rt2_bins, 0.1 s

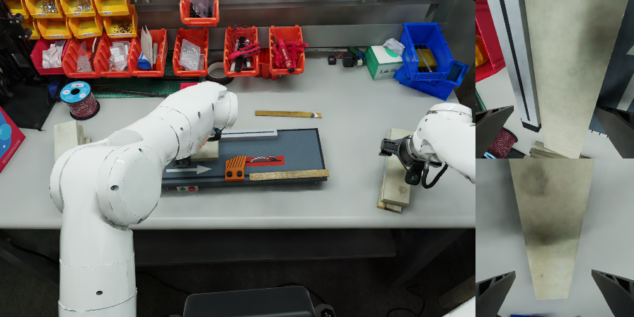R 514 -432 76, 42 -15 -89, 35 94 0, 80. L 592 168 82, 33 40 -85, -94 3 -35, 81. Camera -19 0 874, 57 0 -82, -5 -100 -4

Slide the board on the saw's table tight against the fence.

0 127 128 132 128 128 128 0 128 128 128 128 128 128 0
